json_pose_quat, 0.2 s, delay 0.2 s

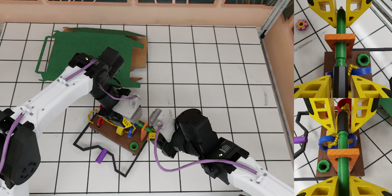R 234 -66 144, 42 66 -63, 85 -53 1, 11. L 278 3 142, -33 -57 -76, -84 54 -4, 23. Camera 1 -4 859, 44 -5 -90, -3 -100 5
{"right": {"position": [0.234, -0.066, 0.144], "rotation": [0.206, -0.790, -0.437, -0.378], "gripper": 0.011}, "left": {"position": [0.278, 0.003, 0.142], "rotation": [0.297, 0.441, -0.827, 0.185], "gripper": 0.023}}

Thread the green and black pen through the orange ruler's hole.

{"right": {"position": [0.233, -0.066, 0.141], "rotation": [0.207, -0.793, -0.433, -0.374], "gripper": 0.000}, "left": {"gripper": 0.021}}
